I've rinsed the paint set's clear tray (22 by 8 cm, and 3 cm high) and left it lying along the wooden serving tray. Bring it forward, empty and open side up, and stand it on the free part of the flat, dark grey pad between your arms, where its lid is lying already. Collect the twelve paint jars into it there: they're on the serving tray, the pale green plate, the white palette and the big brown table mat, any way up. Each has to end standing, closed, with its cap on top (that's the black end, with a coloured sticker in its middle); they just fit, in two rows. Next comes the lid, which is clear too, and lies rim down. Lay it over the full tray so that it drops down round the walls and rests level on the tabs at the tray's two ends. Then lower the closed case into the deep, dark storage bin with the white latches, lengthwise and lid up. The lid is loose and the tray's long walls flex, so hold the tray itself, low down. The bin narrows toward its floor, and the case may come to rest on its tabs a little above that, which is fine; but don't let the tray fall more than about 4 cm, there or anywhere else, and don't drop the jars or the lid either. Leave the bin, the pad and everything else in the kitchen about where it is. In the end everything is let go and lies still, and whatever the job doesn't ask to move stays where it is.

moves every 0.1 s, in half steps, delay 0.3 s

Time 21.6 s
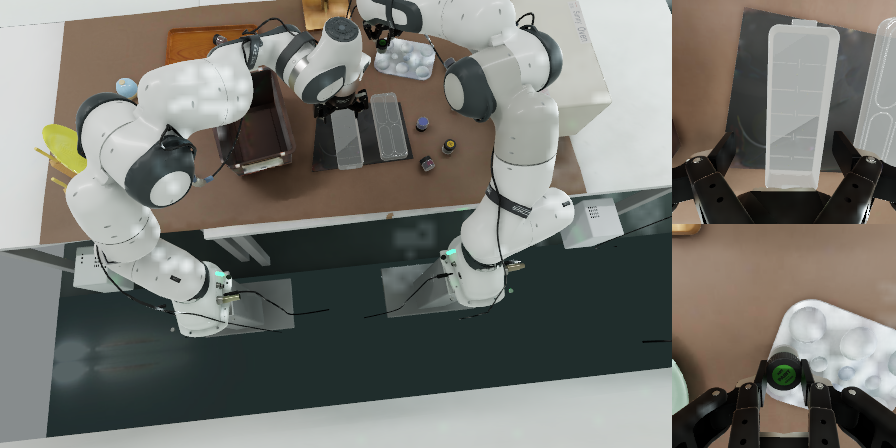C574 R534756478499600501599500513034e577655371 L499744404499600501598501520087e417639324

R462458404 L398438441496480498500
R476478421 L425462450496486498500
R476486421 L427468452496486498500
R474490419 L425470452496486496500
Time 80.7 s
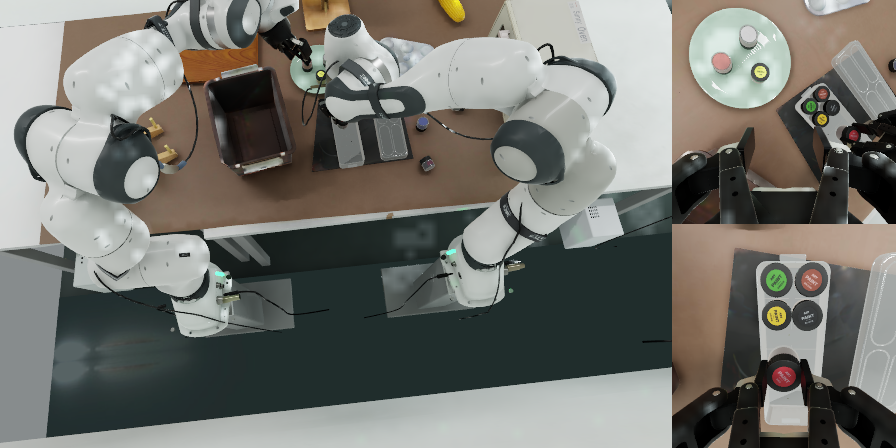C574 R502750405498600499599502516033e583632334 L474722436535593508581474447056e403635323

R494502501 L478542572484464518500
R492500501 L478532560488470517500
R494500501 L479538566488466519500
R494500501 L476542572488462521500
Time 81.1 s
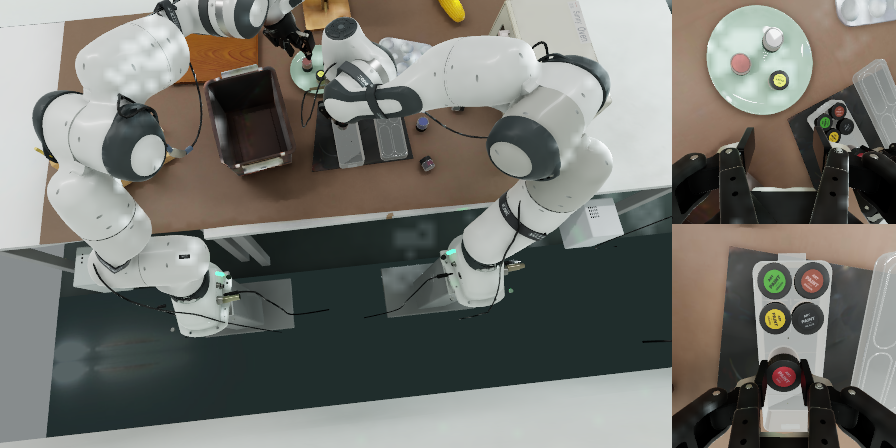C574 R502752406500600499599501515033e582633335 L473728444528596506589476462056e403640334

R494500499 L476530558490468519500
R496502500 L477536566490466519500
L474544572490462521500
L474534560492468519500
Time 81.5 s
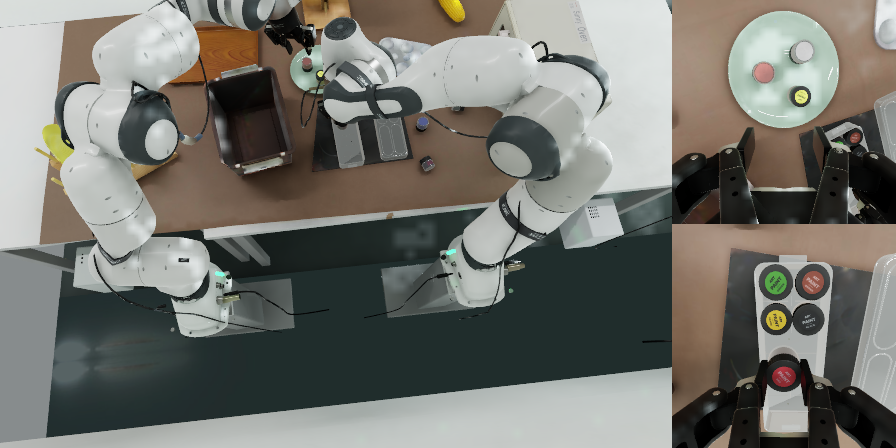C574 R502752406500600499599500516033e582633335 L472733451522598504595480476056e405646342

L476538560492468519500
L476540554494468519500
L473536551496468520500
L476524542496474516500
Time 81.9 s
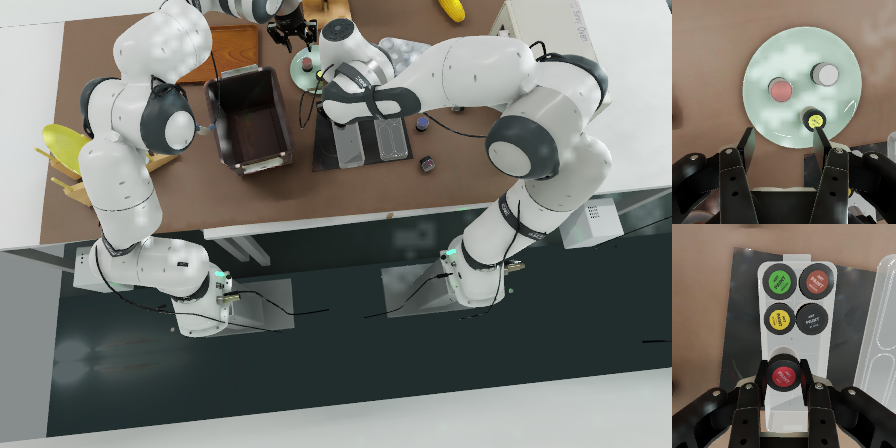C574 R501752406500600500599500516033e581633336 L471741459514599501599487493056e409655352

L474520536499478514500
L473516531499480514500
L469514527499482514500
L471512523499484514500
